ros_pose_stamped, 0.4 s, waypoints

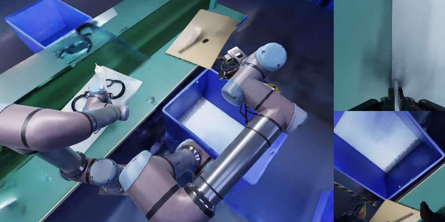R 381 -311 426, 48 2 -88, -1 100 1, 88. L 379 338 26, -1 0 -100, 51 86 0, 9. Camera -152 -41 1056, 49 2 -87, 3 -100 -1
right_pose: {position: {x: 0.3813, y: -0.3112, z: 0.4260}, orientation: {x: -0.005, y: 0.969, z: 0.008, w: 0.248}}
right_gripper: {position: 0.0876}
left_pose: {position: {x: 0.3787, y: 0.3378, z: 0.0261}, orientation: {x: -0.263, y: -0.965, z: -0.001, w: 0.003}}
left_gripper: {position: 0.0087}

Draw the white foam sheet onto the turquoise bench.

left_pose: {position: {x: 0.3724, y: 0.3313, z: 0.0271}, orientation: {x: -0.268, y: -0.963, z: -0.001, w: 0.003}}
left_gripper: {position: 0.0001}
